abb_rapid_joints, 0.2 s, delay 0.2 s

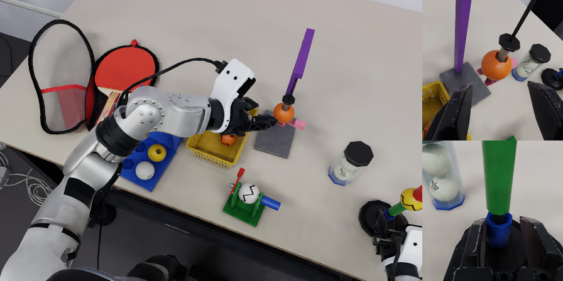R joints -23 -51 25 50 54 -12 30, 392 -294 40, 93 26 -25, 26 -97 -1, 31. L joints -69 32 -25 19 -92 59 27, 407 1 190, 67 -57 -48, -49 -82 30, 50. Camera 74 -59 687, 43 21 -88, 44 -90 0
T_ROB_R: MoveAbsJ [-22.9,-51.0,24.8,50.0,53.8,-11.6,30.4], vmax, fine, tool0;
T_ROB_R: g_MoveTo 31.1;
T_ROB_L: MoveAbsJ [-68.8,31.8,-25.3,18.9,-91.6,59.4,26.7], vmax, fine, tool0;
T_ROB_L: g_MoveTo 50.3;

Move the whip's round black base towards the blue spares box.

T_ROB_R: MoveAbsJ [-23.2,-50.5,25.4,49.7,53.1,-11.8,30.1], vmax, fine, tool0;
T_ROB_R: g_MoveTo 0.0;
T_ROB_L: g_MoveTo 51.1;
